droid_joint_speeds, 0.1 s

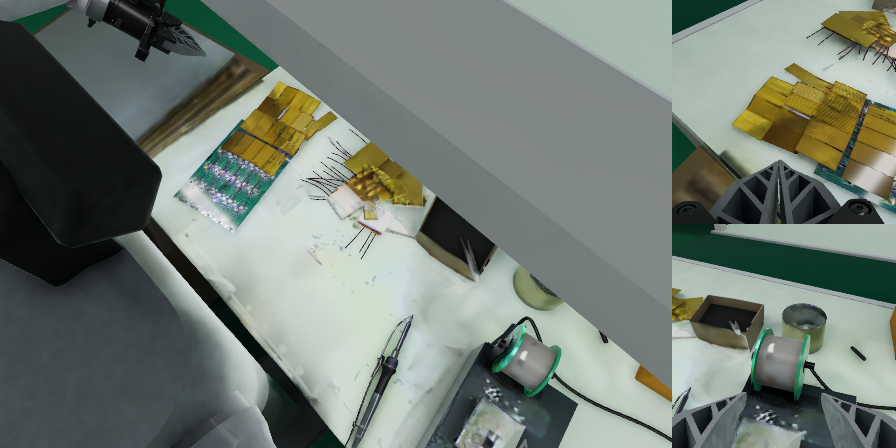R joints 12 76 -30 -138 41 12 48, 203 -323 213, 79 35 -49, 40 -92 -1, 40. L joints 155 -17 -135 -80 -49 -5 -61, 326 458 133, 52 -56 -64, -73 -68 0, 0. Camera 72 -155 706, 30 31 -90, 71 -70 0

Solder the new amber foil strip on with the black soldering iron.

[-0.17, 0.56, -0.93, -0.06, -0.77, -0.69, -0.16, 0.52, 0.04, 0.15, 0.07, 0.00, 0.17, -0.24, -0.18, 1.00]
